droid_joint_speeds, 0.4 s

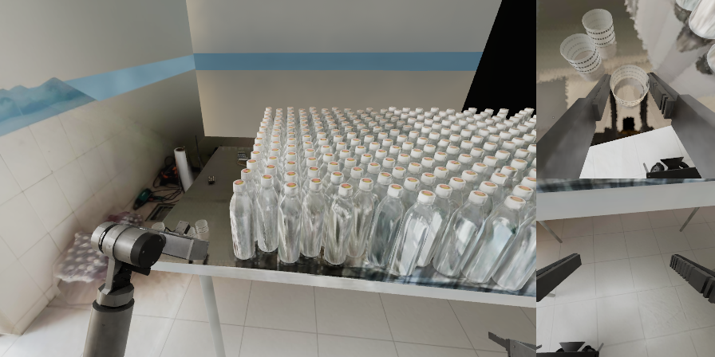R joints 108 -72 -74 -125 22 98 -1, 517 -409 -4, 73 -2 -68, -3 -100 0, 92. L joints -105 -104 109 -130 19 104 -3, 598 332 23, 70 -5 -71, -7 -100 0, 37. Torso joints 627. Base. Head 14 30. Camera 134 11 535, 84 21 -50, 23 -97 -1

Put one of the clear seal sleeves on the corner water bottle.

[0.00, 0.00, 0.00, 0.00, 0.00, 0.00, 0.00, 0.00, -0.28, -0.02, 0.00, -0.03, 0.00, 0.34, 0.00, 0.62, 0.000, 0.000, 0.000, 0.000, 0.00, 0.00]
